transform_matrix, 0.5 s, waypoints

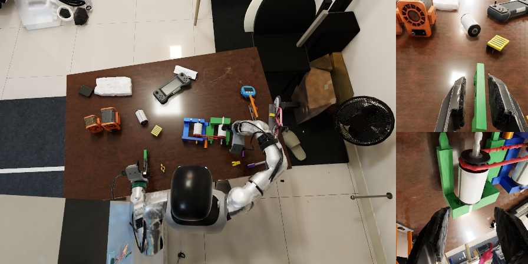R 335 -140 106, 28 34 -90, 9 92 37, 50. L 182 263 80, 95 9 -30, 10 -100 0, 27. Camera 1 -12 1078, 31 2 -95, 1 -100 -1
right matrix: -0.954 0.091 0.284 0.335 0.188 0.923 0.336 -0.140 -0.232 0.374 -0.898 0.106; gripper: 0.050
left matrix: 0.301 0.096 0.949 0.182 0.033 -0.995 0.090 0.263 0.953 0.004 -0.303 0.080; gripper: 0.027

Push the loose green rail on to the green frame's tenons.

right matrix: -0.955 0.089 0.283 0.335 0.186 0.923 0.336 -0.140 -0.231 0.373 -0.898 0.106
left matrix: 0.314 0.075 0.947 0.178 0.042 -0.997 0.065 0.257 0.949 0.019 -0.316 0.072
